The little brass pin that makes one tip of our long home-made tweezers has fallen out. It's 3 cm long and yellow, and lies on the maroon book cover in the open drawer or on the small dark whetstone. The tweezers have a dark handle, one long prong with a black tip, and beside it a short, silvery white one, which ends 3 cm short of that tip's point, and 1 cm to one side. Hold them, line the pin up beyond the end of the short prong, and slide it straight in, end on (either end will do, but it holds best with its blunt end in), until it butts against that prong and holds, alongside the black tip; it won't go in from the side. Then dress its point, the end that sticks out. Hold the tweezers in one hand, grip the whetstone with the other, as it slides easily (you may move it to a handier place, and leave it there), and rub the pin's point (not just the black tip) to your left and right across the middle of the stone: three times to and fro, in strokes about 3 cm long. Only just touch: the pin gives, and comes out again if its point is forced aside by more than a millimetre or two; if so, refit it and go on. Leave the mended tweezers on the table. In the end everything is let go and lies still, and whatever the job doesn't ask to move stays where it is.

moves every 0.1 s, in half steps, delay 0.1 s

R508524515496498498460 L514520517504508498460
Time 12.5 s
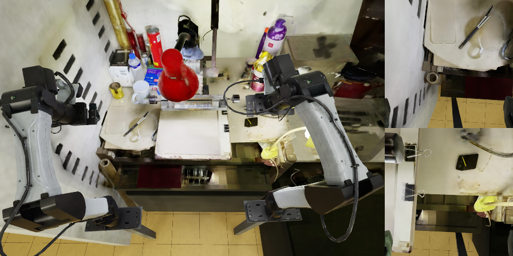C558 R555643359498590543600500504098 L402641351496589545600501507098

R517548531492494497460 L528542536510516497460
R517550533492494497460 L528540538512516497460
R516556541491490495460 L529534549520520496468
R513558547494486497468 L528526560528522495478
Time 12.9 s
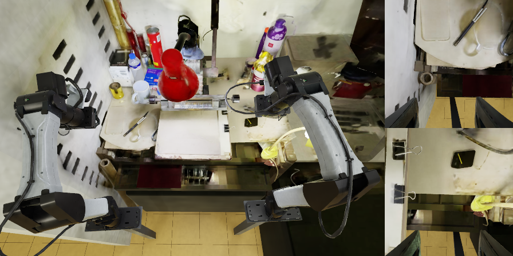C558 R558649362500592539600498504040 L405650354500590543600499502042

R515566551491486495487 L532538565530526495494
R512554543494488497500 L528524558526522496500
R510554543494486497500 L524522562528524495500
R514556543494486497500 L522524566530526495500
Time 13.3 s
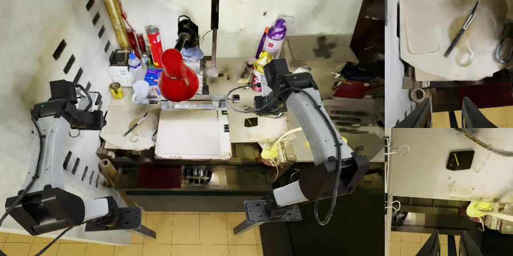C558 R561659368501594534600496508018 L408659360507587548600496493028

R521568548491486495500 L525544570528530495500
R516558539492488497500 L522534558524524496500
R514558539492488497500 L520534562526526496500
R514558541492488497500 L520536566528528495500
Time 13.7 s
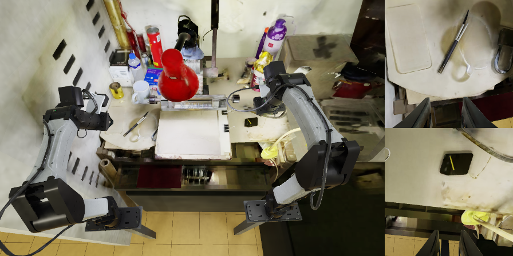C558 R564669375501595530599495513018 L411668366514583553598494482028

R519568546489486495500 L523548568527532493500
R515560535489488495500 L520536558524526494500
R511562535489488495500 L522534558526526496500
R510562537487486495500 L520534562530526495500
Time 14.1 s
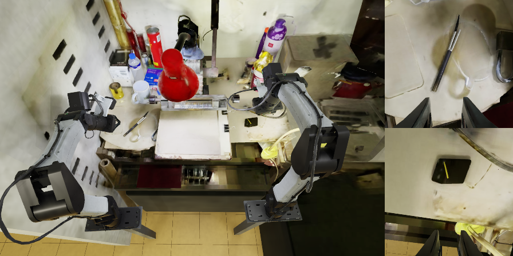C558 R567678381502597525598493517018 L414678373524579556595492471028

R512574543485486495500 L522548564529530493500
R510558537487488495500 L519538552525526494500
R502552540487488495500 L517536553527526493500
R496542543489486495500 L515530553531526493500
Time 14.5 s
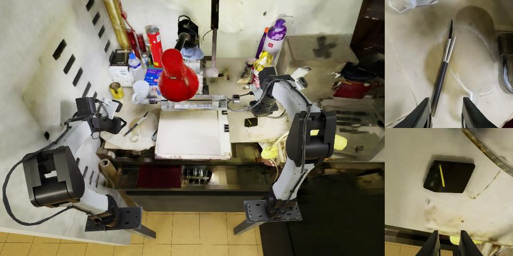C558 R568690386503599517597493523018 L416689379533575558591491460028

R494544545487486493500 L513536553529526493500
R495550531485486493500 L512536545525524494500
R498536516487490493500 L509516535524520496500
R495524509487490493500 L509506529524518496500
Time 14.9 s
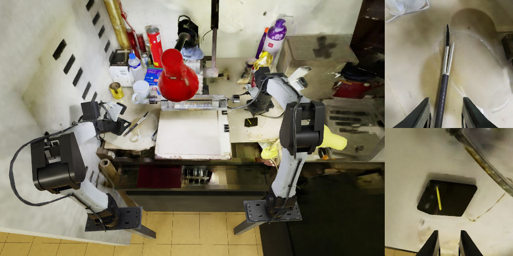C558 R568698393504599512596493528018 L418697384541569560587492451028

R493516507487490493500 L508504525520516496500
R493516507487490493500 L508510521516514496500
R494520497485490493500 L508512515514514497500
R495522490483492494500 L505510514514512497500
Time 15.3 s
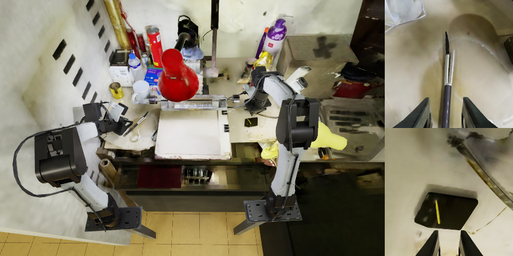C558 R567700396505599510595492531018 L419700388545564562584494445028

R495518490485492495500 L505510512512512495500
R495518492485492495500 L505512510512512495500
R495516490485492495500 L505512510510512495500
R495512490487492495500 L505506508510510497500
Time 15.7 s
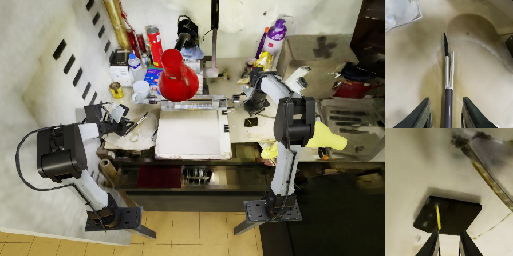C558 R566703397506600507594492534018 L420702389548562562581495442028

R497510488487494495500 L503500506508508497500
R497506486489496495500 L502494504508506497500
R499504488490496497500 L500496504506504497500
R499504486490496497500 L500496502504504498500
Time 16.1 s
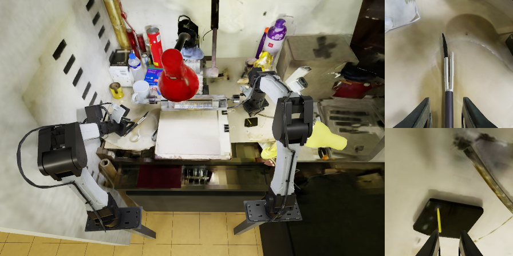C558 R566704397506600506593492535018 L420703389549561562580496440028

R499504486492496497500
R499506488492498497500
R499504490494498497500
R499504494
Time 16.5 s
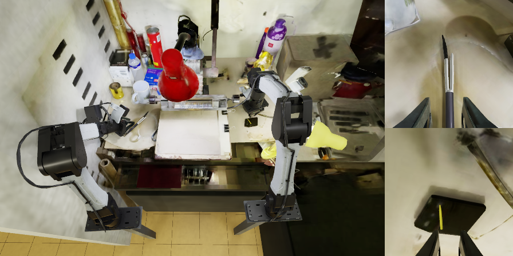C558 R566704396507600503593492536018 L420703389551560562579496439028

hold
hold
hold
hold
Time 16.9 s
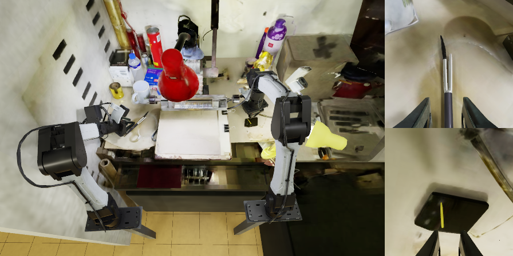C558 R566704395508600501593492537018 L420703389551559562579496439028

R498512498 L501516508500502500500
R496526496502498502500 L503528512502506500500
R495528494 L503528512
R495532494 L505520514504506500500
R496526500 L504508518506504501500
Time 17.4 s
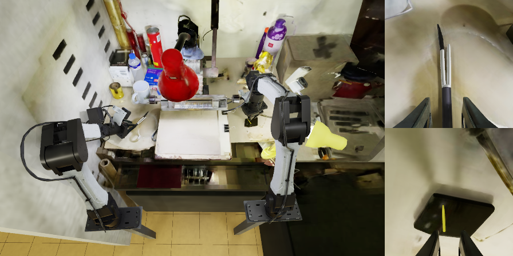C558 R566707394509600500592492537018 L421709389553560560578494437028

R496526502 L504506520506504501500
R496526500 L506508518506502501500
R496524498 L508508515
R498520496 L509502513
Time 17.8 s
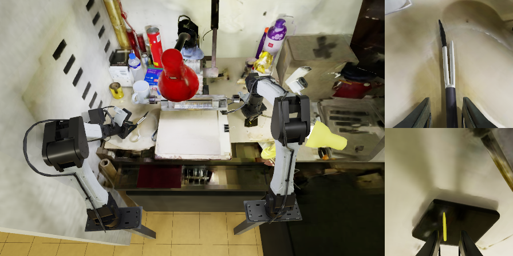C558 R565710394508600502592492538018 L421711391553560560577495437028

R498520496 L509502509
R499520494 L509504507
R497520494 L509508507
R499522492 L511512505
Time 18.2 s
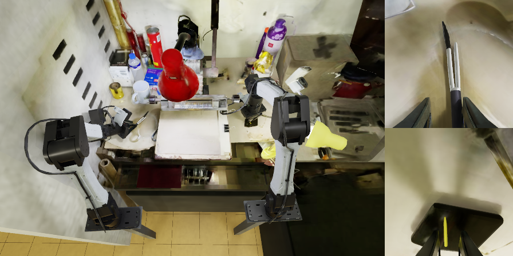C558 R565711394508600502592491538018 L420712392553558562577497437028

R499518494 L511508505
R497514494 L510508503
R498510496 L510508501
R498508496 L508508499
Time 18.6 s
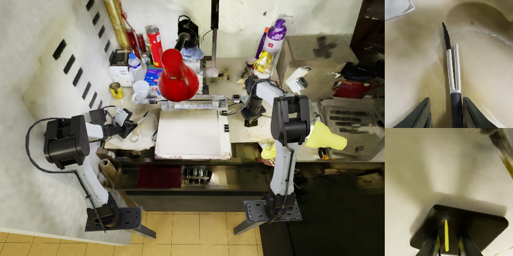C558 R565713394508600502592492538018 L421712393553557562577498436028

R498508496 L508508499
R498508496 L508508499
R498508496 L506508497
R499508494 L504506498
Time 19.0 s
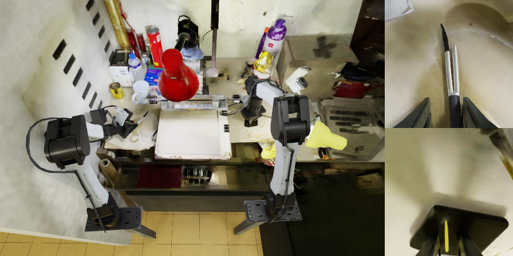C558 R565713394508600502592491538018 L422712393554557562576498436028

R499508494 L500506498
R499508494 L500506498
R500508496 L498506498
R501508494 L498506496
